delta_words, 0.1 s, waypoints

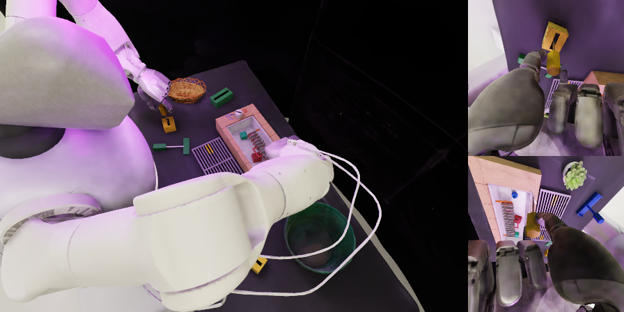R 117 666 363, 11 99 4, -2 4 -100, 19, tips -46 -82 197, -43 -108 195, -26 -77 97, -6 -79 92, 12 -86 83. L -273 776 694, 5 99 11, 99 -3 -16, 41, tips -50 71 196, -48 124 197, -27 81 94, -5 83 90, 13 89 80. Camera 891, 0 85 53, 100 0 0

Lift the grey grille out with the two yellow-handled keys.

R left 1 down 1 tipaway 0 close 19t500500500 L right 1 away 1 tipaway 0 open 5t499499500i499501500
